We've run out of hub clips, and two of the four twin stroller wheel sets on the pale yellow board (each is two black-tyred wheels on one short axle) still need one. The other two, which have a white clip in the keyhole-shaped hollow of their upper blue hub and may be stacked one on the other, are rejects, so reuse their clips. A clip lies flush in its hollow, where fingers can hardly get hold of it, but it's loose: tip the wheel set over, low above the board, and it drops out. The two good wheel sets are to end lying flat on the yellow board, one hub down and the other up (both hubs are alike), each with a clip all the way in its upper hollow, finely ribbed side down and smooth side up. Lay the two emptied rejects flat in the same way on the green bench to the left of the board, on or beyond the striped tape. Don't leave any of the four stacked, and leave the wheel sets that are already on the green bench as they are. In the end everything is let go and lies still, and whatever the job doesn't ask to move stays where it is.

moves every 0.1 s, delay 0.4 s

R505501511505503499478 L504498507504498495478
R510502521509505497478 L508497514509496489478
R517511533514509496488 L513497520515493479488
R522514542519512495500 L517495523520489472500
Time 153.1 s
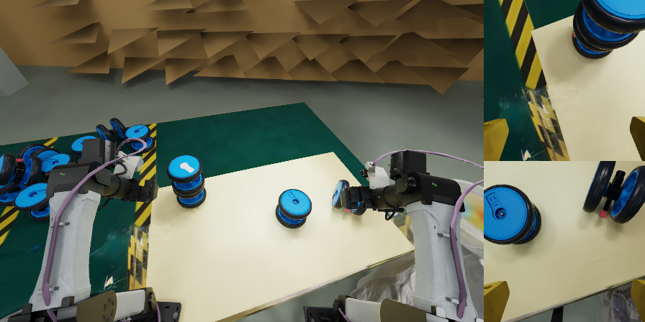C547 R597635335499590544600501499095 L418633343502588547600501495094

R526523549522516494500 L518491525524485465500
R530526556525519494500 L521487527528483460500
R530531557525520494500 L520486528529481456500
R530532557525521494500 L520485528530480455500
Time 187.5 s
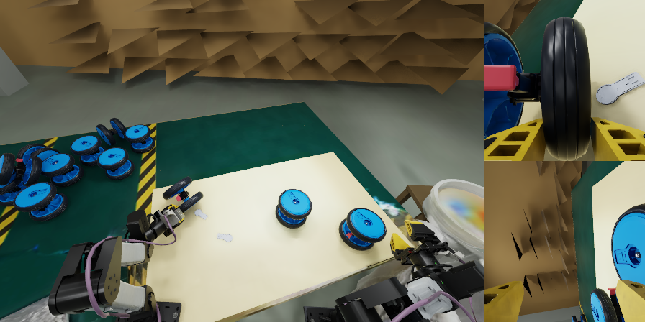C547 R632654322499514599498599486072 L438688357549535580560553440033

L502489502506502501490
L501495501
L500497500
L499500500
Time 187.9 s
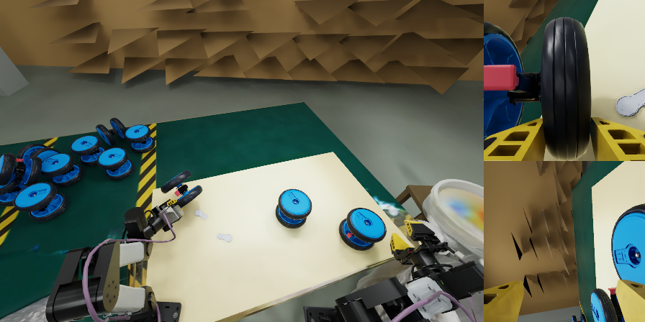C547 R632654322499514599498599486072 L438680360549527583557561446033

hold
hold
L500502500
L500502500
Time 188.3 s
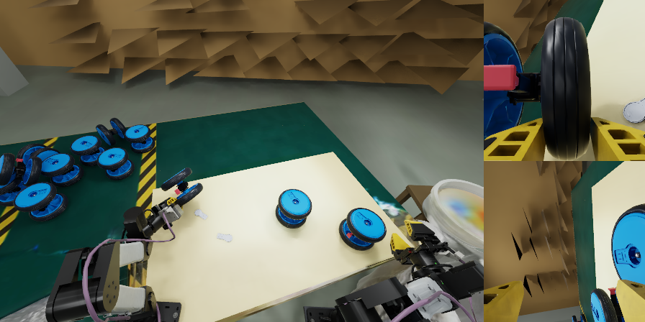C547 R632654322499514599498599486072 L438678360550524583556564448033

L499502500
L499502500
L499502500
L500502500
L499502500
L499502500
L499502500
L500502500
L500502500
L500502498492498493490
L500502497485496486490
L495492498480492474490
L490480500478489466490
L475470502481484461490
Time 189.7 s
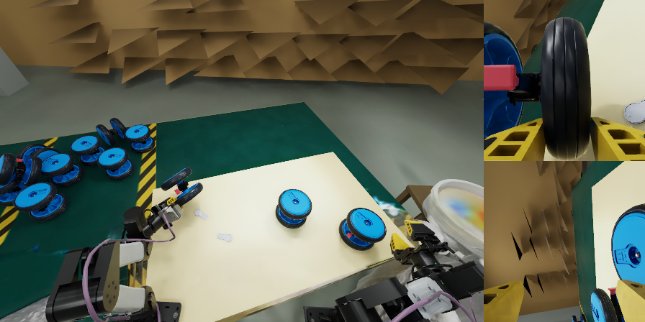C547 R632654322499514599498599486072 L438678360550524583556564448033

L460467504483480458490
L445471504486478457490
L439476505488477457490
L435481504491477456490
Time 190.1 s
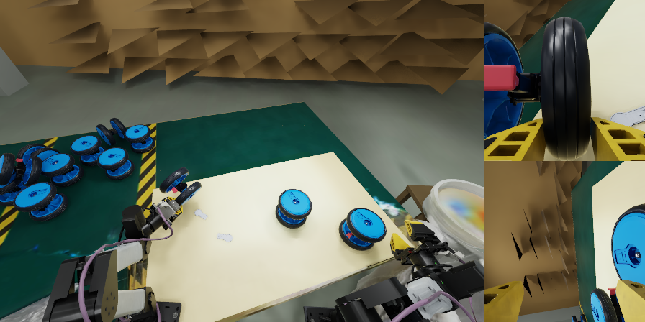C547 R632654322499514599498599486072 L436675360550525583572541444033

L435482505494477456490
L433484506498478456490
L432484506500478457490
L431485505504478457490
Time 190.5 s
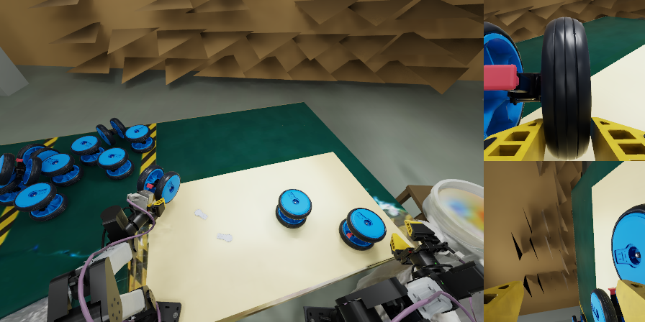C547 R632654322499514599498599486072 L417668361534519592594501465033

L430485505506478457490
L429487504509478457490
L427490503510477457490
L425492502513477457490
